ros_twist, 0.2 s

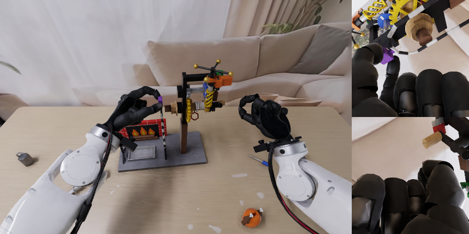R 570 -199 250, 41 91 0, -79 36 -49, 0, tips 1 -148 192, 15 -149 191, -4 -123 119, -5 -129 104, 21 -117 97. L 535 38 304, 6 -94 33, 100 5 -4, 14, tips -9 145 201, 8 161 187, -4 127 108, 4 136 94, 15 128 80. Camera 161 -10 622, 70 1 -72, 0 -100 -1

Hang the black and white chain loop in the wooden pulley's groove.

right_twist: {linear: {x: 0.000, y: 0.000, z: 0.000}, angular: {x: 0.00, y: 0.00, z: 0.00}}
right_gripper: {position: 0.000}
right_thumb: {thumb_x: 0.000, thumb_y: 0.000, thumb_z: 0.000}
right_index: {index_x: 0.000, index_y: 0.000, index_z: 0.000}
right_middle: {middle_x: 0.000, middle_y: 0.000, middle_z: 0.000}
right_ring: {ring_x: 0.000, ring_y: 0.000, ring_z: 0.000}
right_little: {little_x: 0.000, little_y: 0.000, little_z: 0.000}
left_twist: {linear: {x: 0.069, y: 0.005, z: -0.009}, angular: {x: -0.07, y: 0.01, z: -0.02}}
left_gripper: {position: 0.000}
left_thumb: {thumb_x: 0.000, thumb_y: 0.000, thumb_z: 0.000}
left_index: {index_x: 0.000, index_y: 0.000, index_z: 0.000}
left_middle: {middle_x: 0.000, middle_y: 0.000, middle_z: 0.000}
left_ring: {ring_x: 0.000, ring_y: 0.000, ring_z: 0.000}
left_little: {little_x: 0.000, little_y: 0.000, little_z: 0.000}
